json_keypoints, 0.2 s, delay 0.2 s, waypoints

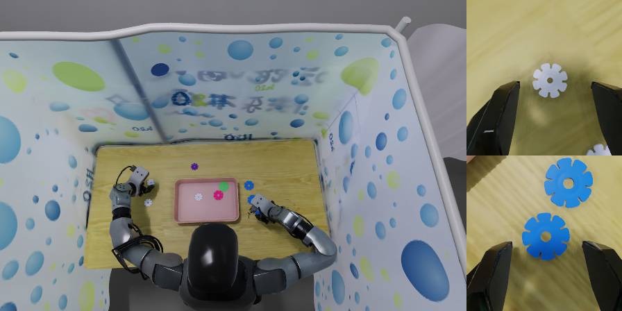R 232 -148 34, 25 33 -91, 79 -61 -1, 50. L 323 323 38, 47 -30 -83, -55 -84 0, 51. Camera 44 -23 1134, 36 0 -93, 4 -100 2
{"right": {"points": [201.8, -187.4, 143.2, 203.8, -126.3, 34.1, 259.2, -168.7, 33.8]}, "left": {"points": [267.5, 359.3, 137.8, 303.9, 293.4, 37.8, 342.7, 352.7, 38.0]}}

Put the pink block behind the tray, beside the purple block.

{"right": {"points": [201.6, -186.8, 142.6, 204.4, -126.0, 33.4, 259.7, -168.4, 33.5]}, "left": {"points": [267.0, 330.6, 146.0, 300.7, 263.4, 45.9, 342.1, 322.2, 46.1]}}
